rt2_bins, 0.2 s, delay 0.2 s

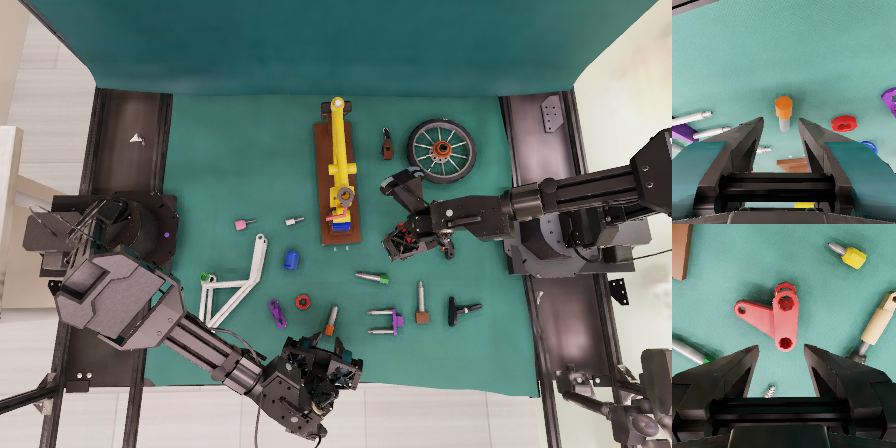R -23 -153 55, -1 1 -100, 44 -90 -1, 39. L -227 30 39, 42 -14 -90, 29 96 -1, 30. Camera -150 25 793, 22 -2 -97, 0 -100 2

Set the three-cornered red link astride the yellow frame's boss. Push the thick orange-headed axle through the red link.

0 128 128 125 128 128 128 96 129 128 125 128 128 128 129
